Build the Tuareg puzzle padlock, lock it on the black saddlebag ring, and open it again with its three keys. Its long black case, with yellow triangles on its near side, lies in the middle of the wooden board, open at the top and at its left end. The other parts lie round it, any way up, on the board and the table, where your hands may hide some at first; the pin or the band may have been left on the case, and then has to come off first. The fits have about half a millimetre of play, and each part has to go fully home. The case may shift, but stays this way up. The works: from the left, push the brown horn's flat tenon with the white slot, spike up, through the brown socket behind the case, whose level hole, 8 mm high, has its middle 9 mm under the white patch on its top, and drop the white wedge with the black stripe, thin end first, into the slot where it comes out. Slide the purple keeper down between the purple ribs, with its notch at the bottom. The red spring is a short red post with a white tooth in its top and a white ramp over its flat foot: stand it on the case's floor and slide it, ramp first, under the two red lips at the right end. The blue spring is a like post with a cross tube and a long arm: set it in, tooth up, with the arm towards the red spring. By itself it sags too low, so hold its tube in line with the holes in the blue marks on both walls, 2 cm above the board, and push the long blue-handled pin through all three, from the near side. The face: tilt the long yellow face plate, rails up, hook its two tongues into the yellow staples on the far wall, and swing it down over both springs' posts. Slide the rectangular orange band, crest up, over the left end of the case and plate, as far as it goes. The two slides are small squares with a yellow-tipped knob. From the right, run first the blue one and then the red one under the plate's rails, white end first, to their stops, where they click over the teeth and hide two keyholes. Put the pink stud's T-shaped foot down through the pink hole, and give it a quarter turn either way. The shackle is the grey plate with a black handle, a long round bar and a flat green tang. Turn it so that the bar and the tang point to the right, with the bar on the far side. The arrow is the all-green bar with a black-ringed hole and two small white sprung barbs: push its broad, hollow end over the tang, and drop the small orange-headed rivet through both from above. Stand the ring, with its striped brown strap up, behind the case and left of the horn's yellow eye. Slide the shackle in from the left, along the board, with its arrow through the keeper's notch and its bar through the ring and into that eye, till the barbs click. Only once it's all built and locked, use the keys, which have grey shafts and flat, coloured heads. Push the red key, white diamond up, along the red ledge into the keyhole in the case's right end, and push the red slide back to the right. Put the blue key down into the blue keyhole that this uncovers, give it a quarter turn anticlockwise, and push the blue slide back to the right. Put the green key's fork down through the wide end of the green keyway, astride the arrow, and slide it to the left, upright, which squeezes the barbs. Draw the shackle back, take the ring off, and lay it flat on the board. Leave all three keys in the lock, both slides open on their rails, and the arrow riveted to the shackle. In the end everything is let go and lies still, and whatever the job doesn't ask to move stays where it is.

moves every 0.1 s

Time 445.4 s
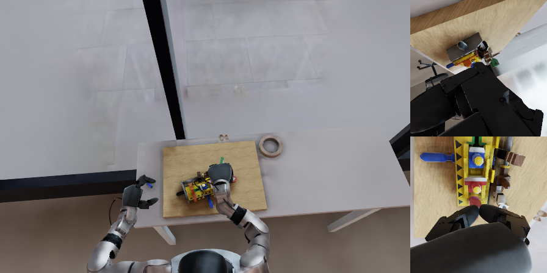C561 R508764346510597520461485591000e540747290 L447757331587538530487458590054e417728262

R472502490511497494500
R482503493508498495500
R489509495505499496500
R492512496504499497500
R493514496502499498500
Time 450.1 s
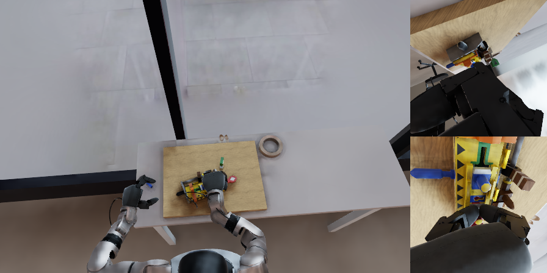C561 R505773344515593532456477587000e537751286 L447757331587538530487458590054e417728262

hold
hold
R501500500
R501500500
R501500500
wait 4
R501499500
R502499501
hold
hold
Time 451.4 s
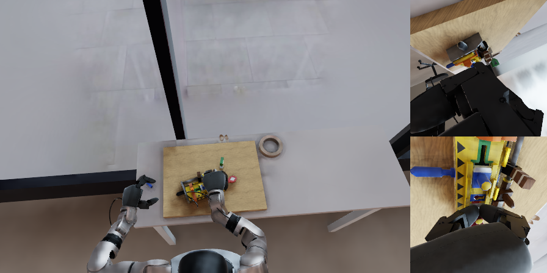C561 R506772344515593532456477587000e537751286 L447757331587538530487458590054e417728262

hold
hold
hold
R502500501
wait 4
R499495500
R496490499
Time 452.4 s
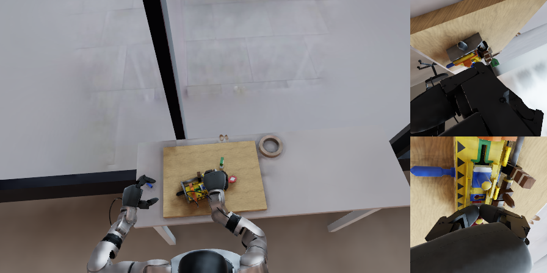C561 R506772344515594531457478587000e537751287 L447757331587538530487458590054e417728262

R496482499
R496475499
R496482499
R495492498
R495498498
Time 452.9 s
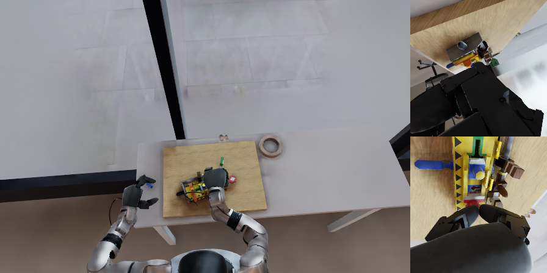C561 R506766344516594532458477588000e538749289 L447757331587538530487458590054e417728262

R496498499
R496498499
R497499499
R498500500
hold
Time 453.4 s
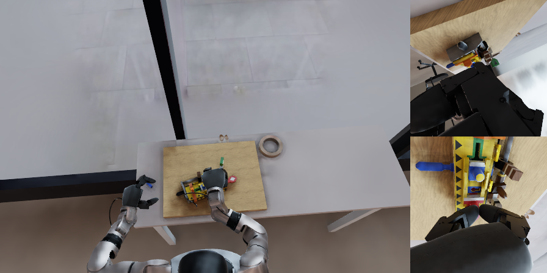C561 R505765344515593532457477587000e538749288 L447757331587538530487458590054e417728262

hold
hold
hold
R508498497500500508540 L497504503501502508467
R516496494500500515540 L495509506501505515467
R521493492499500522540 L494513509501506521477
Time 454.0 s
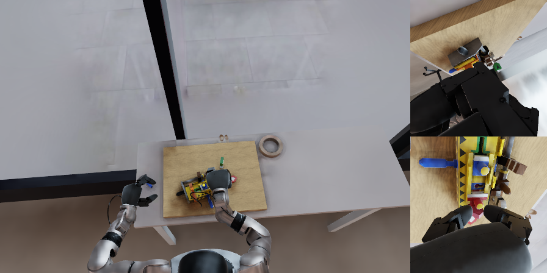C561 R509765343506595532459473587021e542750286 L446758333584547528494456590032e417728263

R521491493499500524540 L493515508501506523490
R521490493499500524533 L492515508501505523500
R521490493500500524523 L492515508501505523500
R522490493500500524516 L492515509501506523500
R523490493500500524511 L492515509501506524500
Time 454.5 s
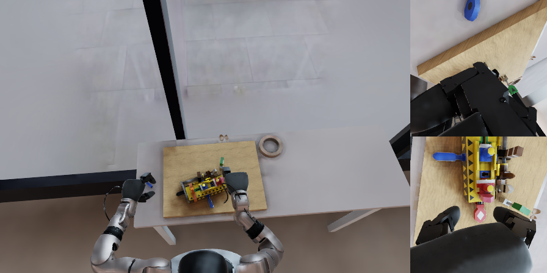C561 R519763340474592530471463588051e552751276 L443764336567571522517456588027e418729268

R523489493500500524508 L491515508501505524500
R523489493500500524506 L491515508501505523500
R523489493500500523505 L491514509501505523500
R524490492501500523505 L492514509501506523500
R525491492500500523505 L491514509501506524500
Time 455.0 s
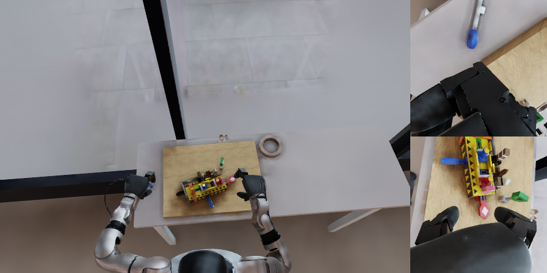C561 R529760336445578528485457589054e558752266 L440770340541589518539464585027e420730272

R526491492500500523505 L491514509501505524500
R526490493500500523505 L491513509502505523500
R527491492500501523505 L491512510502505523500
R519493494500501515500 L493508507501504516500
R511496496500501508500 L493508507501504516500
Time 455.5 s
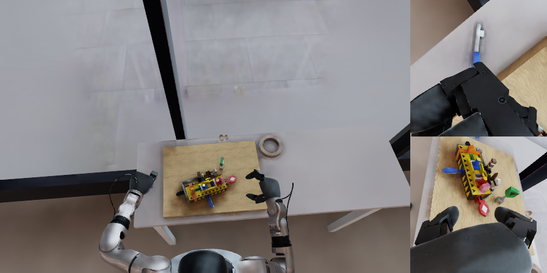C561 R538757334425560529498455589054e559751261 L437775343515597517554477581027e422731277

R504499498 L493509508501504518500
R503501498 L495506507502503514500
R503501497 L494506506502503514500
R503500497 L495506507502503514500
R502500498 L495505508502504515500
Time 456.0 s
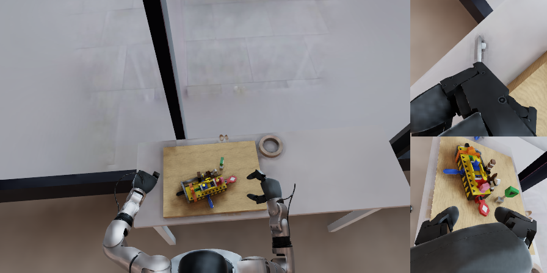C561 R539757334424558529500455589055e559751261 L435779345496598518562488577027e424732279

L496502506501502510500
L496502505501502509500
L497503506501502510500
L496504507502503512500
L495504507502503512500
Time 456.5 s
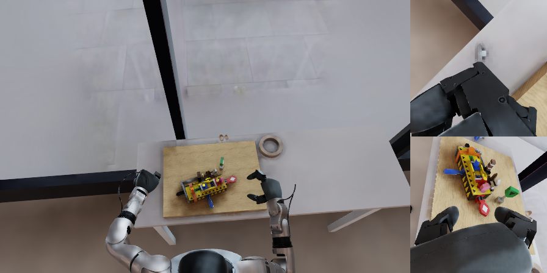C561 R539757334424558529500455589055e559751260 L434782347482597519566498575027e426733282

L496501505502502509500
L498498504501501505500
L500497504
L501497504
L500497503
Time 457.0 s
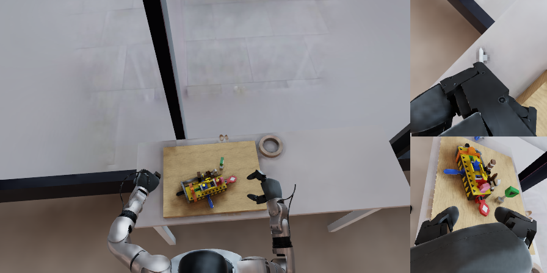C561 R539757334424558529500455589055e559751260 L433782347478596519567501575027e427733282

L501497502
L501498502
hold
hold
hold
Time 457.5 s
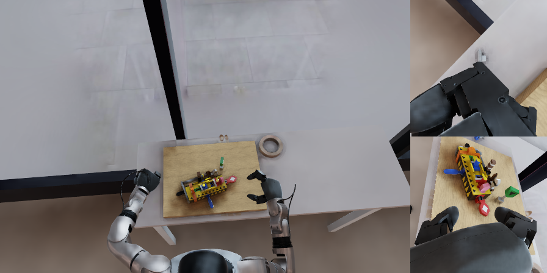C561 R539757334424558529500455589055e560751260 L433782348477595520567501574027e427733283

hold
L503507498
L506513497
L505512497
L500512498
L498512499
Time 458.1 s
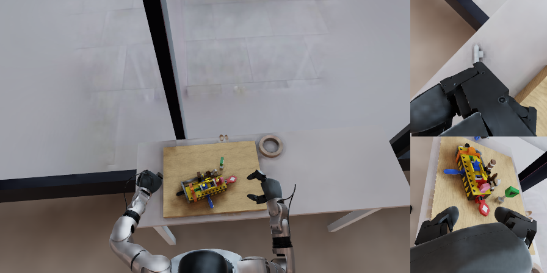C561 R539757334424558529500455589055e560751260 L435785348477595521567500574027e428735283

L497513499
L497510498
L498510497
L498511497
L498511498
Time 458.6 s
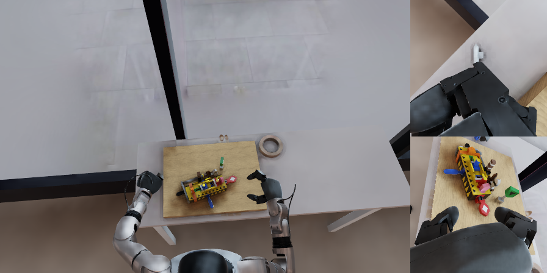C561 R539757334424558529500455589055e560751260 L435789348477595521567500574027e430737284

L498510498499500500487
L498508497499500500487
L499505497500500500478
L500504497499500500483
L500504497499500500493
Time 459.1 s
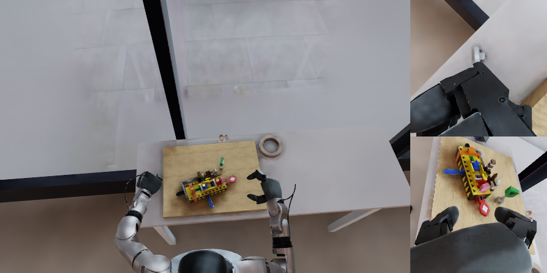C561 R539757334424558529500455589055e560751260 L434790348477595521567500574008e431738285

L500504497
L500503497
L500503497
L500503497
L500503498
L500503498
L500503498
L501503498
L501490498
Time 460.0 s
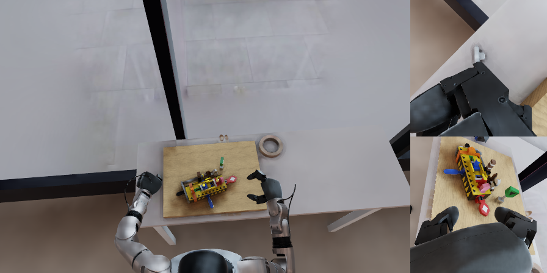C561 R539757333424558529500455589055e560751260 L434790348476595521567500575008e431738284

L501478498
L504480499
L506486504502501498496
L503490506503500498496
L499491506503499499496
